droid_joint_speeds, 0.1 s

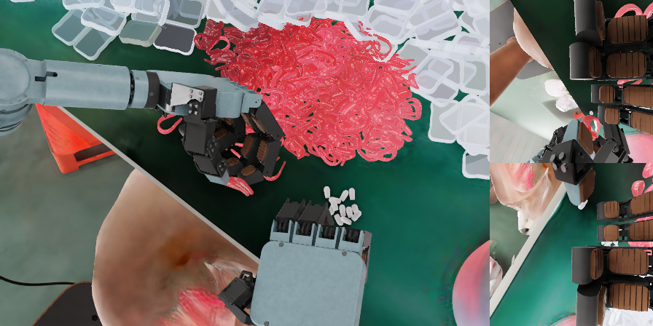R joints 116 -82 17 63 -97 -40 -65, 446 -109 19, 19 -8 -98, -98 -7 -18, 22, tips -73 -78 103, -73 -108 109, -51 -121 109, -14 -82 62, 5 -92 53. L joints -103 -113 -104 68 -43 -46 -147, 460 3 62, -69 -50 -52, 71 -33 -63, 18, tips -70 82 100, -72 115 108, -44 111 100, -12 82 62, 8 92 53. Camera 287 -141 756, 27 20 -94, 62 -79 1

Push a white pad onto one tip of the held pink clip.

[0.01, -0.01, -0.03, -0.07, -0.04, -0.02, 0.09, 0.84, 0.000, 0.000, 0.000, 0.000, 0.000, 0.000, 0.000, 0.000, 0.000, 0.000, 0.000, 0.000, 0.000, 0.000, 0.000, 0.00, 0.00, 0.00, 0.00, 0.00, 0.00, 0.00, 0.90, 0.000, 0.000, 0.000, 0.000, 0.000, 0.000, 0.000, 0.000, 0.000, 0.000, 0.000, 0.000, 0.000, 0.000, 0.000]
